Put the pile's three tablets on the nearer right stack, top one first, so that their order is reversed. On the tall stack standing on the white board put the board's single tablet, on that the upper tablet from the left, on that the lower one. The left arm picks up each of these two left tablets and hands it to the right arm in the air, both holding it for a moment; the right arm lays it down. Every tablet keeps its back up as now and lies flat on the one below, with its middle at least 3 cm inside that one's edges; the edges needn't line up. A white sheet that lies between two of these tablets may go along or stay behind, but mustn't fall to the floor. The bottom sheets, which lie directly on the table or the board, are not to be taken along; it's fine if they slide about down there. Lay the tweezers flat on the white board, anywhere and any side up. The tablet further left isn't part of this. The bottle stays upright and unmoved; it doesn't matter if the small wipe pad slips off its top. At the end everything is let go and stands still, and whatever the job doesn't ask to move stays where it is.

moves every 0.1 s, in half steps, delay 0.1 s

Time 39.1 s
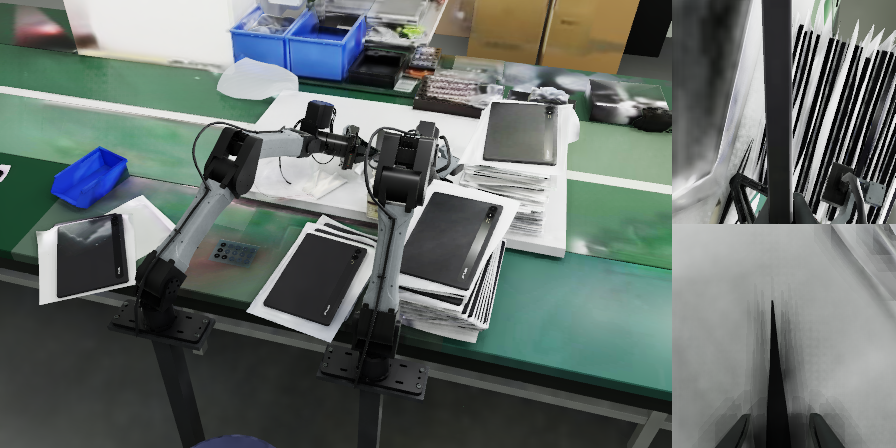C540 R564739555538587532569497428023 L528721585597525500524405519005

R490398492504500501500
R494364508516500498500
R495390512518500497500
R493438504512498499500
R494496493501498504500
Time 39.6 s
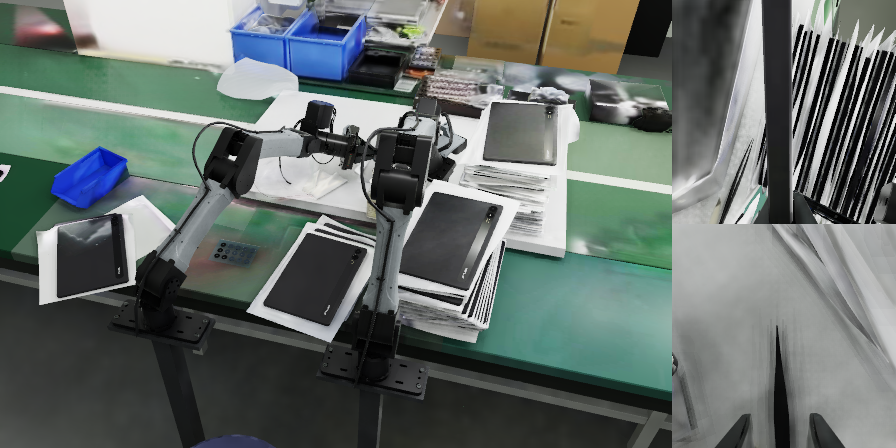C540 R563721556540584536569499427023 L528721585597525500524405519005

R494528493495498505500
R495528495495498505500
R495528495495498505500
R495528495495498505500
R495528497495498505500
R495526497495498505500
R495526497495498505500
R495526497497498505500
R496526499497498505500
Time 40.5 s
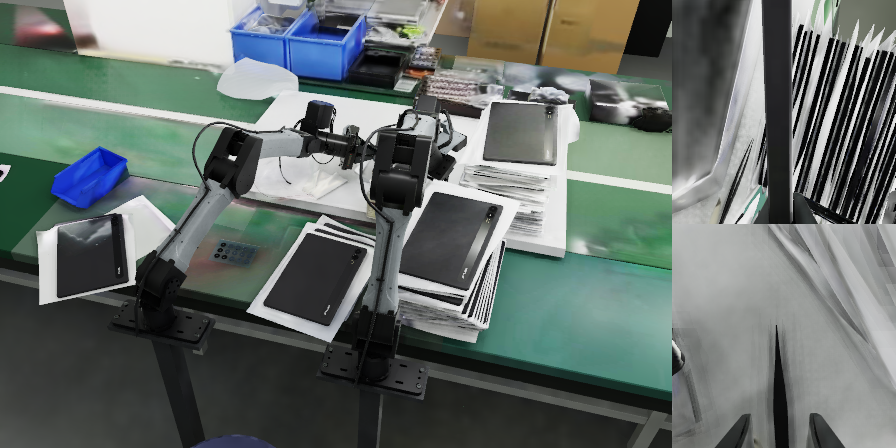C540 R563720555540584536569499427023 L528721585597525500524405519005

R496526499497498505500
R496526499497498505500
R496526499497498505500
R496526499497498505500
R496524499497498505500
R498520501
R499514502
R501510504
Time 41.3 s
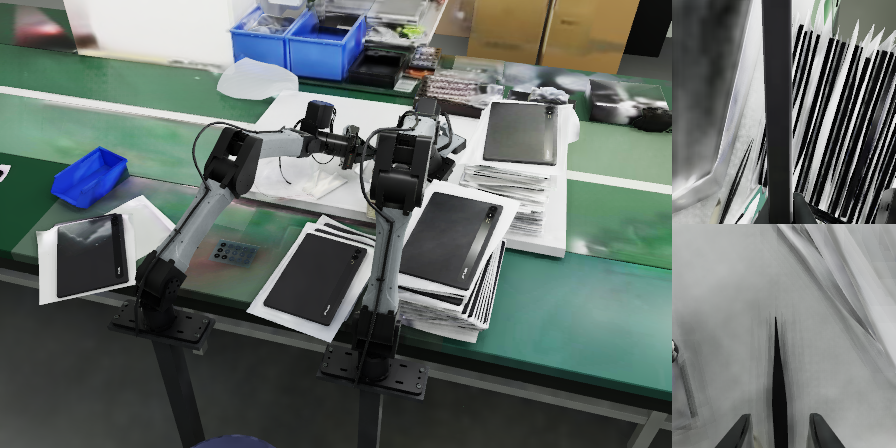C540 R563722555539585535569499428023 L528721585597525500524405519005

R501510504
R501510504
R501510504
R501508502
R501508502
R499504502
hold
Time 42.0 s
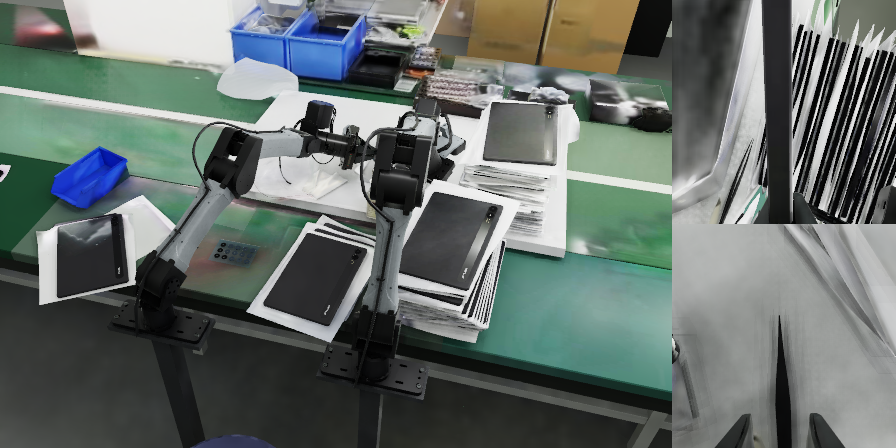C540 R562723555538586535569499428023 L528721585597525500524405519005

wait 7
R484456471498490517508 L498460501516504490496
R467412445499480533508 L496418501532508479496
R459370432505476542511 L494390500545510474496
R458326437517476541507 L493358498555510467496
R443316441526472545506 L491322496566512462496
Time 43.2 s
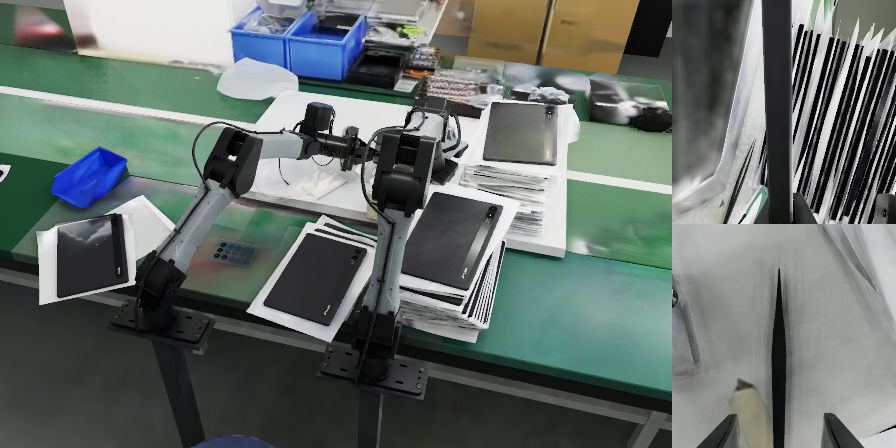C540 R560718549522591535573509432035 L528722584597524500523404517005

R425338437526468549500 L486288493577512455496
R407380423519466557500 L481250491582512449496
R396404414517464564500 L476216486588512443496
R393408419521466563500 L466192480588510443496
R397404426527470561500 L455184473584508444496
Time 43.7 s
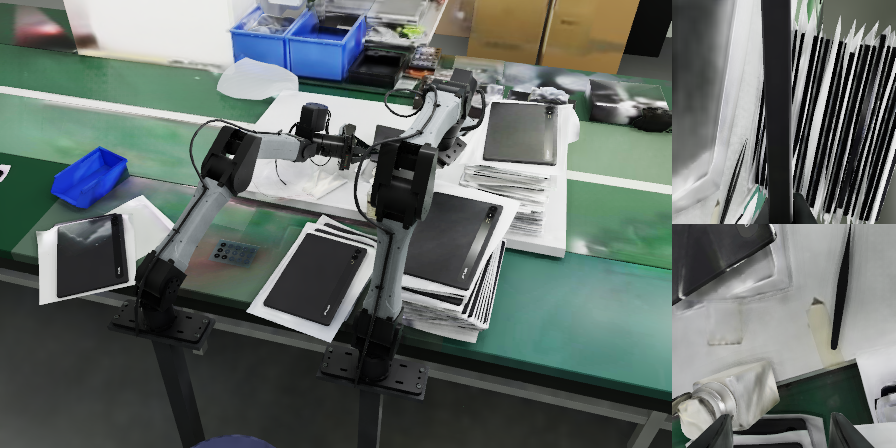C540 R550694539489587548574540446039 L526718585598518501517402512005

R408406456535476555500 L436184461581506447496
R419410484543482551500 L422194455578504450496
R423420512546486548500 L397222449575502455496
R424426533547490545500 L380246445572502460496
R419434545547490545508 L359282436570500467496
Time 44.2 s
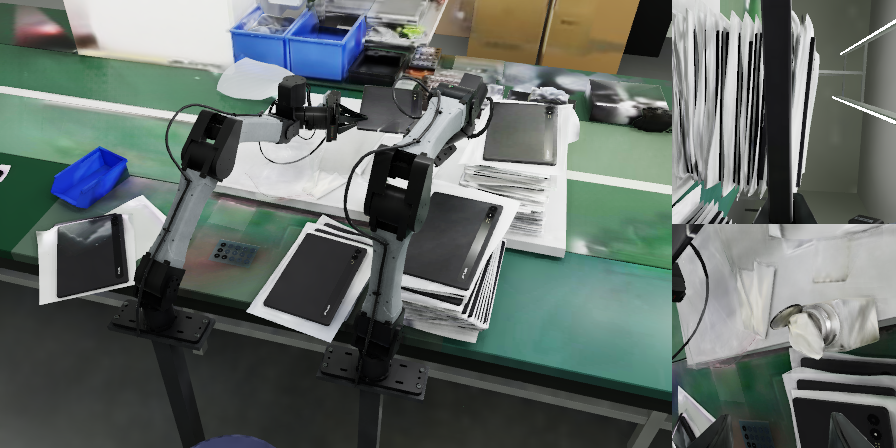C540 R536684535457566561559572463039 L513691583600504505504400503005

R415438547547490543508 L345310430569500473496
R403440540547486543508 L342338412569500478496
R403438532545484544500 L345354399568500482496
R401434516542480542506 L356368381567502486496
R399430502542476542505 L368376370567504488496
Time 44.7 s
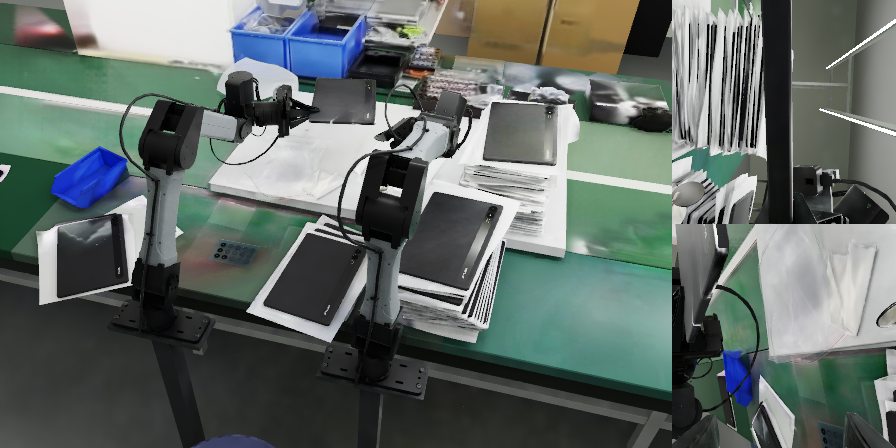C540 R522685541441544567539589476051 L485685575599502511502400505005

R395432480540472541507 L378376363570504490496
R393436462538466540500 L384378359573502493496
R391438442533462537506 L391382355569500496496
R394440427532458533500 L395390354566500499496
R396448406528454528506 L407410347565498503496
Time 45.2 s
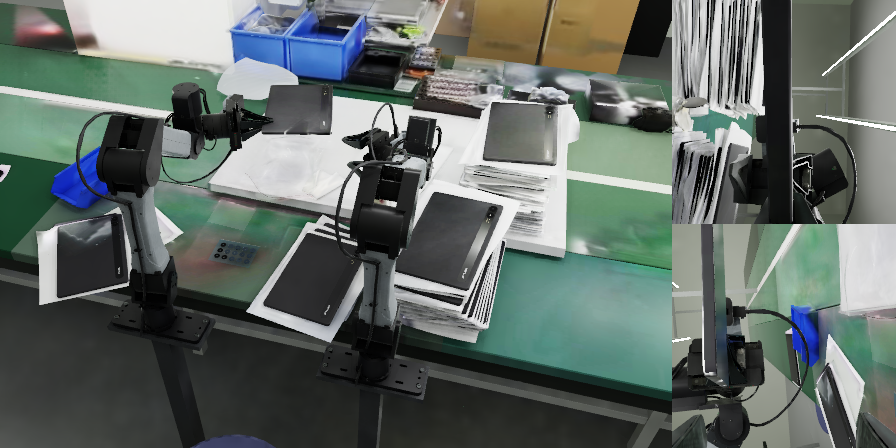C540 R502686537423518561516598490061 L460678554599500516500400502005

R401454392525450524500 L418432340562498506496
R410476381518452520506 L433462350558492509496
R417496377509456516500 L445482366558490509496
R445492411509470510500 L468508411535494507496
R470476450514482505500 L485528450512500505496
